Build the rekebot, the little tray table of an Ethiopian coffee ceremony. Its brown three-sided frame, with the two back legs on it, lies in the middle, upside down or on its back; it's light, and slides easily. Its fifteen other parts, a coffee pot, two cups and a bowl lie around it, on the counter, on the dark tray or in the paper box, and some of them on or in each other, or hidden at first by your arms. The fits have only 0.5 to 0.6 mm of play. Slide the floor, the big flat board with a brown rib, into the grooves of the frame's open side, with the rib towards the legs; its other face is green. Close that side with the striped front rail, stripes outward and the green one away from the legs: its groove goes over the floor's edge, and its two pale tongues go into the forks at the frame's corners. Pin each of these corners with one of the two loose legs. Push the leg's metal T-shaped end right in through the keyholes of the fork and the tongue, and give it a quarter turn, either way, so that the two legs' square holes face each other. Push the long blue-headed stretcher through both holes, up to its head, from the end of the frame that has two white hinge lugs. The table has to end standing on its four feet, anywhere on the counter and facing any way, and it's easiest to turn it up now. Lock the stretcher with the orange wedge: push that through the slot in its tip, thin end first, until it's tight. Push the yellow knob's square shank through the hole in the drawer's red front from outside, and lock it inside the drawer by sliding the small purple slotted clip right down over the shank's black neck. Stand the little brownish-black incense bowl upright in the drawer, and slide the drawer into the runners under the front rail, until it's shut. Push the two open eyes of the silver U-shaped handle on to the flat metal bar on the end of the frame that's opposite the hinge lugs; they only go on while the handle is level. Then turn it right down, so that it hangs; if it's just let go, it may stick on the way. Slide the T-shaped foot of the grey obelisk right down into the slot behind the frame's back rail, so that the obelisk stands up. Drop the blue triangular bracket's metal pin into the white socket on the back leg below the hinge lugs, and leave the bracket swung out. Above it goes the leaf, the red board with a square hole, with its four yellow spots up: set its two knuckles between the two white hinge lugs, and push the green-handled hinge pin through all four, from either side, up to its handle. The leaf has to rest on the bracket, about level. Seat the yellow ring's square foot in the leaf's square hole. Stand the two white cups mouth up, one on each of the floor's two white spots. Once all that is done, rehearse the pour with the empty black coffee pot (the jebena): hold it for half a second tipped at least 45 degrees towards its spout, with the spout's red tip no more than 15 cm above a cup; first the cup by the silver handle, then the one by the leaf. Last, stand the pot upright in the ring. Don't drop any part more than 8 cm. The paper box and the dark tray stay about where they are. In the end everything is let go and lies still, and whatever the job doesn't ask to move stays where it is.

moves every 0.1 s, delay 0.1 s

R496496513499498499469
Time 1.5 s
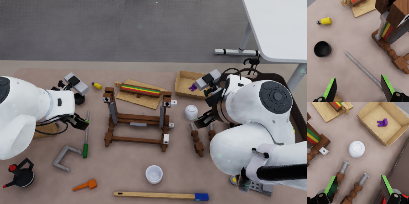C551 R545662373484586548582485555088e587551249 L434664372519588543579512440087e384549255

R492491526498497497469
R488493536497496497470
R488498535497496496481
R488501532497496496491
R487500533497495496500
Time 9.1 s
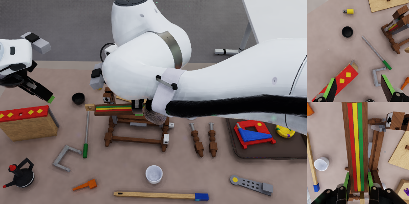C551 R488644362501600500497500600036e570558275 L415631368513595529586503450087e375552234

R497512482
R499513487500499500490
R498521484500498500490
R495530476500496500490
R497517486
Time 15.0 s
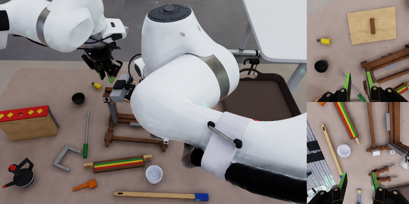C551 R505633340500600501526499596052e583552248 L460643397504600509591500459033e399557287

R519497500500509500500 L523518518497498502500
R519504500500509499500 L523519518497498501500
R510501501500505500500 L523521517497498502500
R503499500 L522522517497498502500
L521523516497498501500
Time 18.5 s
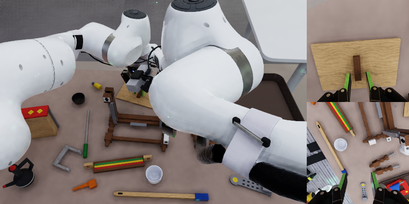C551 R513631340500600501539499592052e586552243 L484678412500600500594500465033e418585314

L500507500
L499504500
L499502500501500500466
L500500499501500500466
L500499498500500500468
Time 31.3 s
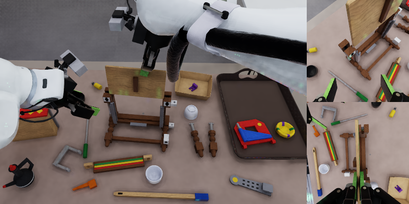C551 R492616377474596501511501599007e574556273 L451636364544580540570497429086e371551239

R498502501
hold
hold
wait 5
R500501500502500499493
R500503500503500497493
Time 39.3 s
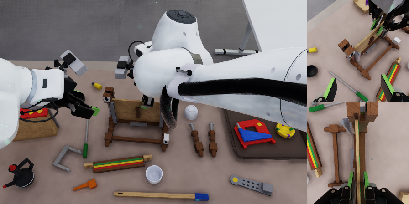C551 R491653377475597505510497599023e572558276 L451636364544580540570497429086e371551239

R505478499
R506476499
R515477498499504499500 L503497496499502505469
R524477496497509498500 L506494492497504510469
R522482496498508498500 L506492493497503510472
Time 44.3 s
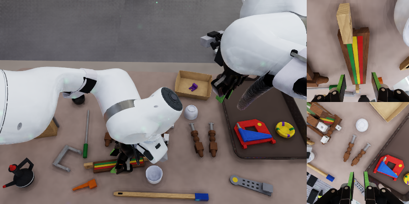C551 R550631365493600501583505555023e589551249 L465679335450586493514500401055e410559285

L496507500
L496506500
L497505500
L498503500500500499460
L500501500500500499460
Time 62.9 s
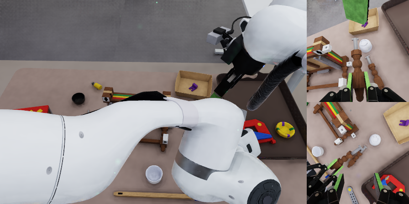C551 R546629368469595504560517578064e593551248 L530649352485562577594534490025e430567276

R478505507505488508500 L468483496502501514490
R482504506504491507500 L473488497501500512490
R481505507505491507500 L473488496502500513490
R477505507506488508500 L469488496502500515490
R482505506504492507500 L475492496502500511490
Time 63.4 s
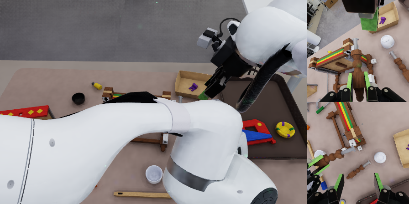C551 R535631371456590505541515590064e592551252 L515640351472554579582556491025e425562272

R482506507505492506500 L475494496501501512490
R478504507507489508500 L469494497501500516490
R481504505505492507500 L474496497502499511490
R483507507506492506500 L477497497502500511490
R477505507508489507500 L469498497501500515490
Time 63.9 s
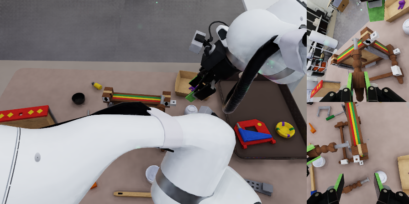C551 R525634374444583506522508597064e590552257 L500638349460543581566575493025e421560270

R479505506506493506500 L474500497501499512490
R482511507504495505500 L477500496501500511490
R479511506505494505500 L470499497501499515490
R482511504504496504500 L473501497501499511490
R492507504 L476502497501499511490
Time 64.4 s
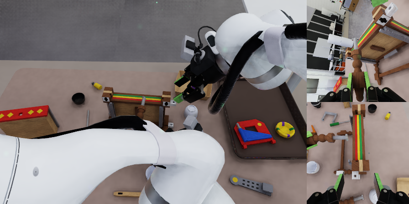C551 R515638376437577506511501599064e588552261 L486639348450531581548588496024e420559269

R500498501 L471501497500499514490
R501497500 L474504497501499512490
L476505497501499511490
L472501497500498514490
L475504497500498512490
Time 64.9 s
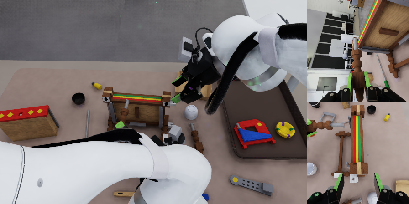C551 R514639377436577507510500599064e587552262 L472641347443518580527596498024e419558268

L480505499501499510490
L482502501501498510490
L481504501500498509490
L485504501500498507490
L492499500500499505490
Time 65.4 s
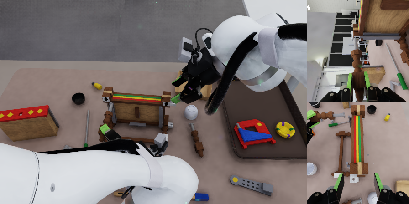C551 R514639377436577507510500599064e587552262 L461644347438506578510600500024e420559269

L494500503500500504490
L495501505500500503490
L494501506500499503490
L496501506500499503490
L497500505
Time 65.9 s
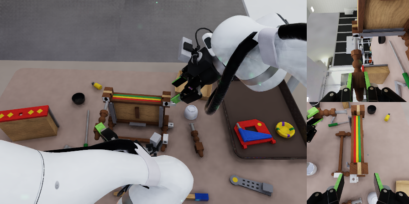C551 R514639377436577507510500599064e587552262 L458645349437502578504600500024e421560270

L496500505500499503490
L496500504
L498500502
hold
L501498500
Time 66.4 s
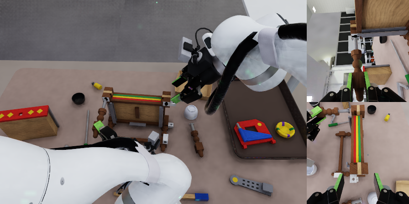C551 R514639377436577507510500599064e587552263 L457645351437500577501600500024e422560271

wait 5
R495506501
R491511501
R489513502
R493508502
R495504501
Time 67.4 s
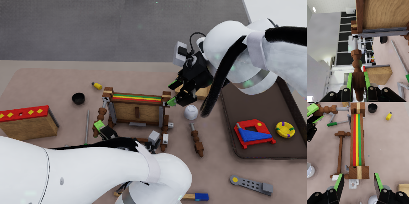C551 R511643377436577506510500599064e585553265 L457645351437500577500600500024e422560271

R495504501
R494506501
R495506502
R495505501
R496504501
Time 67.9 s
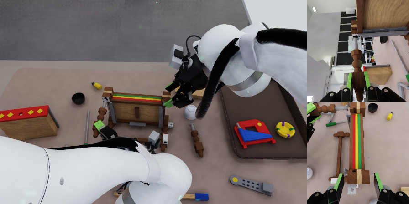C551 R509646378436577506510500599064e583553266 L457645351437500577500600500024e422560271

R498502501500500500460
R500500501500500500460
R500499500500500501460
R500500500500500500460
R500500500500500500460
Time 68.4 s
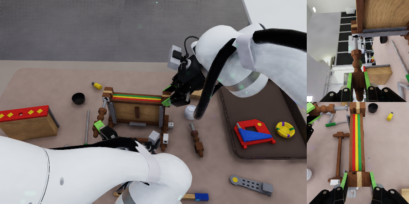C551 R508646378436577506510500599045e583553267 L457645351437500577500600500024e422560271

R500500500500500500460
R500500500500500500460 L500501502499500500490
L500502504498499500490
L500502506
L500501506
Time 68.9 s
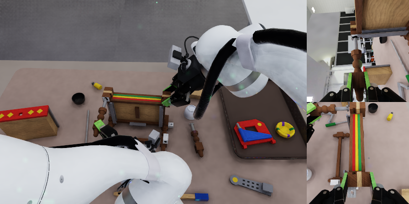C551 R508646378436577506510500599045e583553267 L457645352436501577500600499024e422560272

L501502506
L501501506
L501501505
L500501503
hold
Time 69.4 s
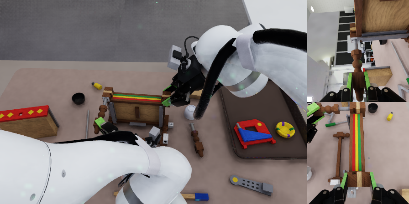C551 R508646378436577506510500599045e583553267 L457645354436502577500600498024e422561272

hold
L500500507
L501500512
L501501509
L501501507
L501500507
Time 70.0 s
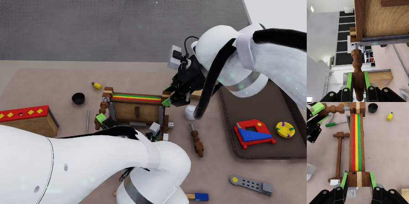C551 R508646378436577506510500599045e583553267 L457645358436502577500600498024e423561274

L501500509
L501501507
L501501505
L501500506
L501500509
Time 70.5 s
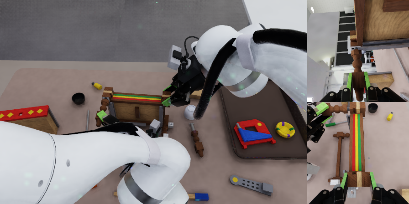C551 R508646378436577506510500599045e583553267 L457645361436502577500600498024e423562275

L501500507
L501501503
hold
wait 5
L500501501499500492490
L500501500499500484490
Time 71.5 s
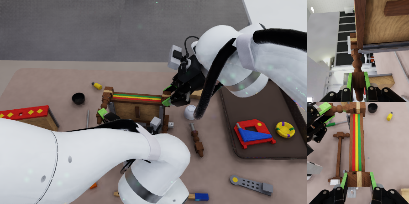C551 R508646378436577507510500599045e583553267 L458646363436503577504600499024e421561275

L499500500497500480490
L498500500498500481490
L498501499498500481490
L499501498498500481490
L498501498498500481490
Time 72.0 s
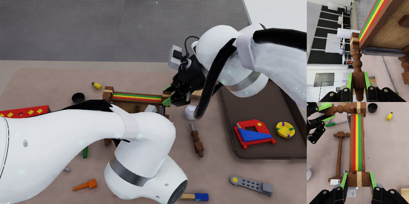C551 R508646378436577507510500599045e583553267 L458646363440527576536593495024e412556271

L498502498498500481490
L499502499498500481490
L499502499498500481490
L499502499498500481490
L499502498499500481490
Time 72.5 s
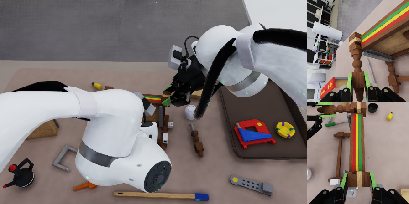C551 R508646378436577506510500599045e583553267 L458646363454548574566575493024e399551265

L499502498498500480490
L499502498498500481490
L499502498498500481490
L500502498499500481490
L500502498498500480490
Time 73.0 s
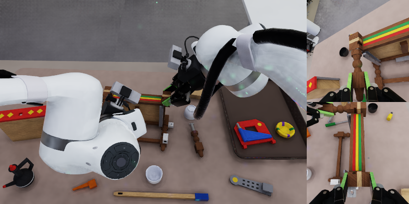C551 R508646378436577506510500599045e583553267 L458646363473563573588547491024e387549258

L500502498498501480490
L500502499498501480490
L500502499499500481490
L501502498499500481490
L501502498499500481490
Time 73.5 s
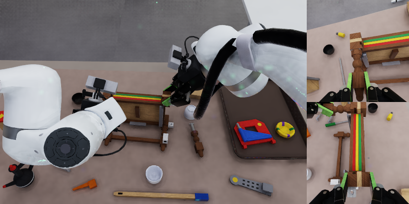C551 R508646378436577506510500599045e583553267 L458646363498571570599513490024e377549253

L501502499499500489490
L501502499
L501502499
L501502499
L501502499
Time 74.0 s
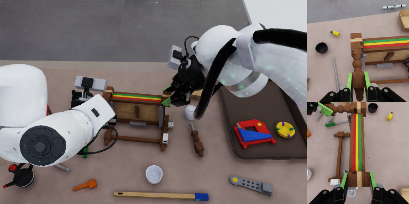C551 R508646378436577506510500599045e583553267 L458646363507571570599501489024e375549251

L501502499
L501502499
L501502499
L501502499
L501502499
L501502499
L501502499
L501502499
R500500499500500500516 L501501498499500499516
R500500499500500500516 L501501498499500499516
R500500500500500500516 L501501498499500499516
R503499503501501500511 L500502498500499500510
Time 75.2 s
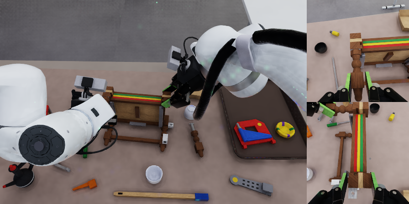C551 R507647377436577505509501600055e583553267 L458646363508572569599500489035e375549251

R505499505
R502500502
hold
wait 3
R504496500 L499494495
R508491500 L499489490
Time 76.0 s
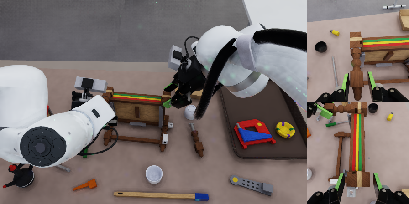C551 R508646378436577506510500600061e583553266 L458646363507571570599500490040e374549251

R512486499 L498483484
R513484497 L498483481
R514486494496504497483 L489480485496501501500
R515488491493508495483 L480477489493502502500
R513490491494507495485 L480479494492501502500
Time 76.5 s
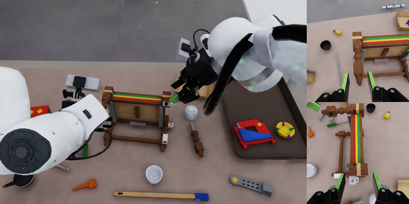C551 R514640377438578507514503599054e586553263 L455637356507573568599500489040e364552244

R510497492494507495495 L478484496491501502500
R509504492493508495500 L476488498490502502500
R507505491493508494500 L469483502489503502500
R505500494496505496500 L481489500493502501500
R508503493495508495500 L483501499492502501500
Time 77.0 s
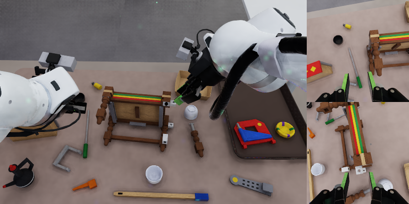C551 R518639373445583505528512595044e588552259 L441628356506583556599502487040e351557239

R510509490492512493500 L477512500489503502500
R513514487492514491500 L480507501492502501500
R511513488492515491500 L496498500
R512515488493515491500 L506500497
R512515488493515491500 L501502500
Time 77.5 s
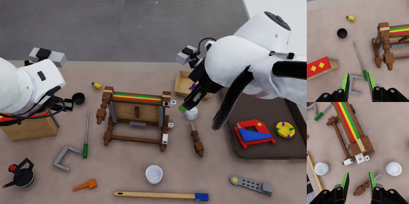C551 R523645368457590504551521583044e589552256 L434629356505588548599503484040e347559240

R511516488494515491500
R512516488494515491500
R512517489495516491500
R512517488495516491500
R512517488496516491500
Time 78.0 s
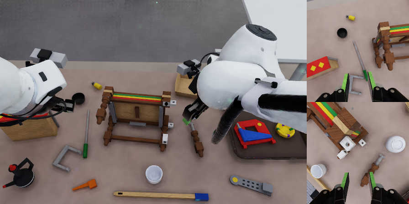C551 R529654361473596502576520562044e588551254 L434630356505588548599503484040e347558240

R511516489496516491500
R512516489497516491500
R512517489497516490500
R512517489498516491500
R510515491499514492500
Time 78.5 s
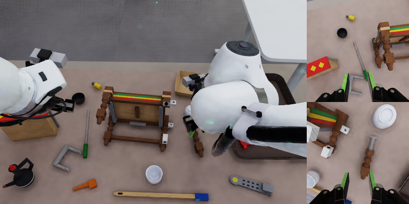C551 R534663355489599501593510535044e587551253 L434630356505588548599503484040e347558240

R507511495500509494500
R504509497500506496500
R503509499500505498500
R504509499500504498500
R503508499500503498500
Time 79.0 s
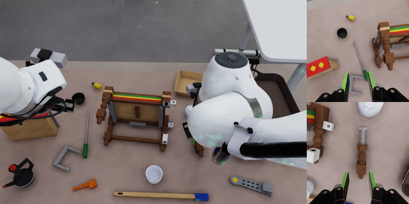C551 R537669352496600500598503521044e585551254 L434630356505588548599503484040e347558240

R502507499500503498500
R502507499500503498500
R503507499500502498500
R502504500
R501502501
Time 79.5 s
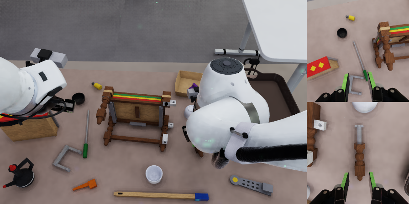C551 R538673351499600500599501517044e584552255 L434630356505588548599503484040e347558240

hold
hold
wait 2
R501508501
R501513500500501499500
R500516500
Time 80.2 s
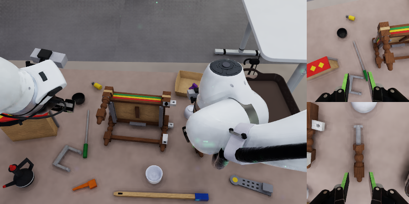C551 R538675351500600500599500516044e584552256 L434630356505588548599503484040e347558240

R499510500
R500507500
R501506500
R501508500
R500507500
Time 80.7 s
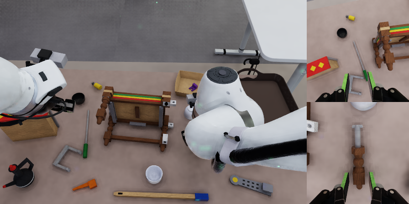C551 R538680351500600500599500516044e583552259 L434630356505588548599503484040e347558240

R500507500
R500505500
R501503500500500500460
R501500500500500500460
R500499500500500500460
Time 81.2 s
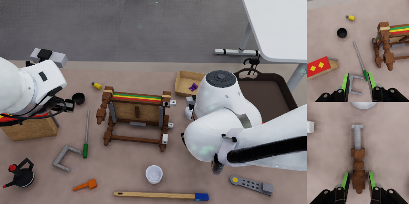C551 R538682351500600500599500516037e582552261 L434630356505588548599503484040e347558240

R500499500500500500468
R500500500500500500476
R500500500500500500476
R500500500500500500476 Le512497491
Le523494482
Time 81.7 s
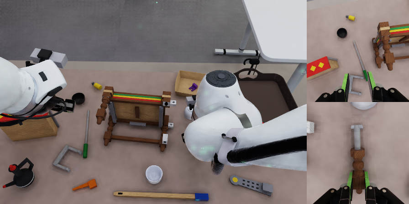C551 R538682351500600500599500516025e582552261 L434630356505588547599503484040e348558240

hold
hold
hold
hold
hold
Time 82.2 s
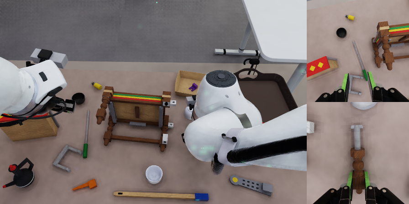C551 R538682351500600500599500516025e583552260 L434630356505588548599503484040e353557238

R498490499500501507490 L511496507499502500515
R495481498501502514490 L522492515498504500515
R494480496501502517490 L530495521497509500512
R494488495501502516490 L531503521496514500500
R493496498501502512490 L522507516496511499500
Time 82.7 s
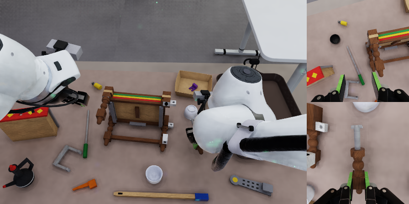C551 R536676350480598502597520512025e586551254 L445629362511589544596503471055e359553245

R494494499501502514490 L520506515496513498500
R491491496500503518490 L524505514496517498500
R491489496501503521490 L523507515496519497500
R491491497501503520490 L521508515497519498500
R488491496500503520490 L519506512498518496500
